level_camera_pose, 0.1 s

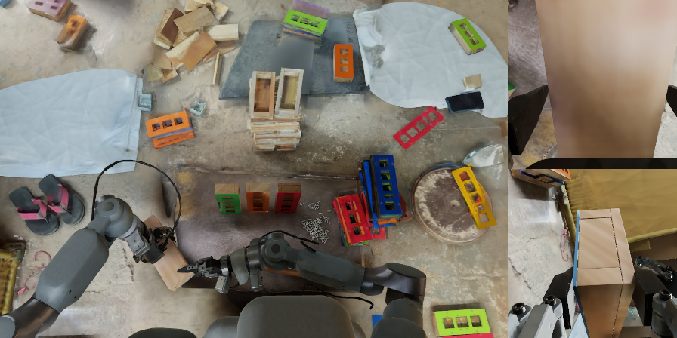R -225 1229 151, -97 20 -14, -22 -97 14, 40. L -299 1257 220, 23 97 -12, -78 10 -62, 95. Camera 1513, -1 93 37, 100 1 0
R444807288403520486478403514040 L425814305523597488422510438095

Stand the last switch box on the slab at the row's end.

R444807288403520486478403514000 L425814305523597488422510438101
